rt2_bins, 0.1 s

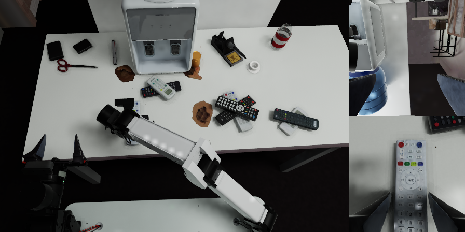R 363 122 23, 46 0 -89, 3 -100 2, 59. L 245 305 203, 100 -1 0, 1 100 4, 88. Camera -3 -4 893, 41 -4 -91, -3 -100 3

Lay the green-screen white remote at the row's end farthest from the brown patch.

0 131 124 140 128 129 132 38 128 128 128 128 128 128 0
